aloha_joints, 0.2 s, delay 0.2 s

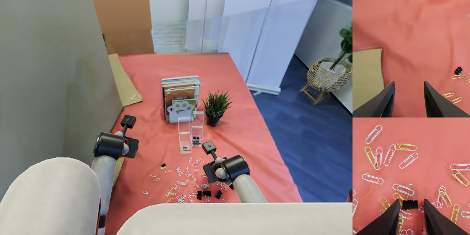R joints 26 13 -20 -123 -19 68 -16, 413 -82 16, 40 18 -90, 40 -92 0, 29. L joints 23 21 4 -139 -16 75 -36, 459 232 124, 53 -15 -84, -26 -96 0, 35. Torso joints 709. Base. Camera 65 61 693, 70 0 -71, 0 -100 0
[0.398, 0.365, 0.071, -2.428, -0.286, 1.314, -0.629, 0.39, 0.449, 0.224, -0.350, -2.143, -0.338, 1.182, -0.277, 0.32, 0.709, 0.000, 0.000, 0.000]

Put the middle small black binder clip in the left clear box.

[0.398, 0.365, 0.071, -2.428, -0.286, 1.314, -0.629, 0.38, 0.447, 0.234, -0.350, -2.149, -0.335, 1.180, -0.288, 0.10, 0.709, 0.000, 0.000, 0.000]
